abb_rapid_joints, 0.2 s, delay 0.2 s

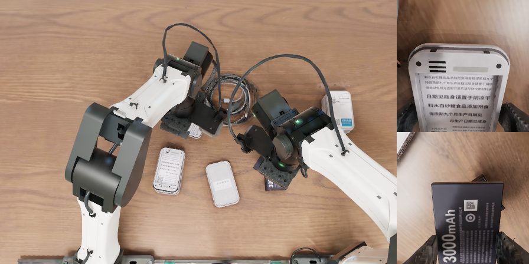R joints 31 89 58 -60 -1 -25, 217 -122 85, -2 -1 -100, 83 -56 -1, 47. L joints -25 122 85 -53 0 90, 355 86 24, 0 1 -100, -91 42 0, 60. Camera 26 38 890, 33 2 -95, 0 -100 -2
T_ROB_R: MoveAbsJ [31.1,88.8,58.1,-60.2,-0.6,-25.5], vmax, fine, tool0;
T_ROB_R: g_MoveTo 46.9;
T_ROB_L: MoveAbsJ [-25.1,121.6,85.4,-53.5,0.2,89.8], vmax, fine, tool0;
T_ROB_L: g_MoveTo 59.7;

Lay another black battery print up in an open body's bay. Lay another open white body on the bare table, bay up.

T_ROB_R: MoveAbsJ [31.1,88.4,57.5,-60.0,-0.6,-25.5], vmax, fine, tool0;
T_ROB_R: g_MoveTo 40.3;
T_ROB_L: MoveAbsJ [-24.3,122.1,84.4,-53.1,0.2,89.6], vmax, fine, tool0;
T_ROB_L: g_MoveTo 76.4;
